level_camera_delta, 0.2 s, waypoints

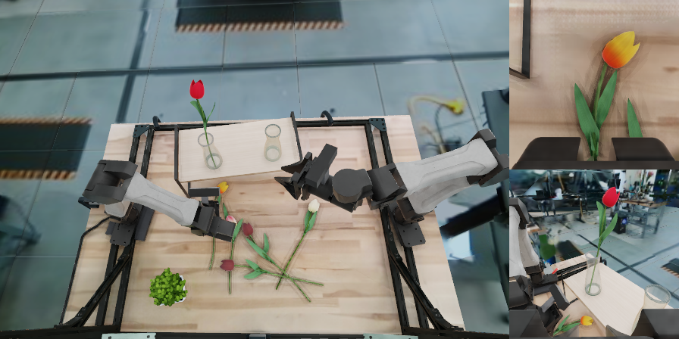R 34 701 318, -83 16 53, 54 0 84, 30. L -196 1021 283, -2 87 50, 100 1 3, 3. Camera 1035, -5 90 43, 100 5 0

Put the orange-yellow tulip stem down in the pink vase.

R500500500500500500499 L503476490499500499497
